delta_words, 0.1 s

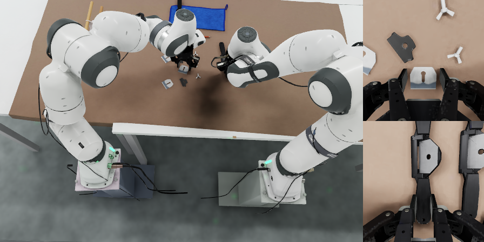R 232 1098 707, -2 98 20, 99 0 12, 24. L 23 1105 730, 1 100 0, 95 -1 -32, 57. Camera 1114, 1 93 37, 100 -1 0

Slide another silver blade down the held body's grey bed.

R right 1 near 1 close 24 L left 2 near 3 tipaway 0
